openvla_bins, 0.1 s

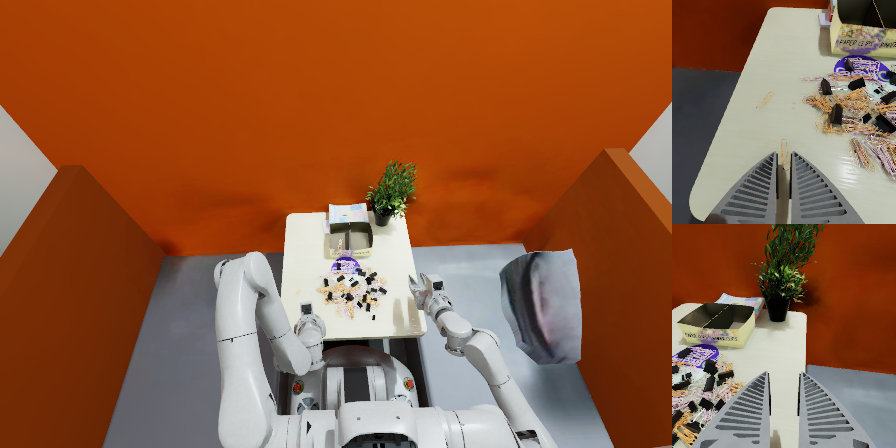R 291 194 1254, -13 -33 93, 99 -14 8, 35. L -97 341 1259, -8 0 100, 99 -13 8, 15. Camera 1238, -1 -62 -79

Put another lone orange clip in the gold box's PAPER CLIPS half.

128 128 128 128 128 128 78 128 126 131 128 128 128 35
